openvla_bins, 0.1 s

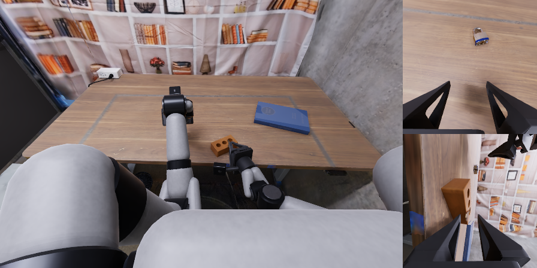R 120 53 632, -28 -52 80, -6 -83 -56, 34. L -98 -67 694, -8 4 100, 99 -8 8, 73. Base. Camera 541, 0 -69 -72

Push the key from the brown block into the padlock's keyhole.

125 129 128 127 126 129 99 128 128 128 128 128 128 208 128 128 128
